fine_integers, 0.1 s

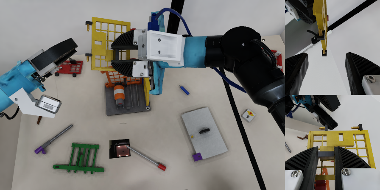R 390 0 321, 32 88 -34, 88 -14 46, 24. L 413 102 334, 58 -81 1, 46 32 -83, 54. Camera 119 -21 686, 41 -5 -91, -13 -99 0
38954,-27,32122,-14759,-17495,-15057,2393,41251,10206,33386,-242,17802,-14691,5369

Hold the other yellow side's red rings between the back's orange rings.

38954,-27,32121,-14764,-17493,-15047,0,40581,9220,33313,398,17971,-14887,5496
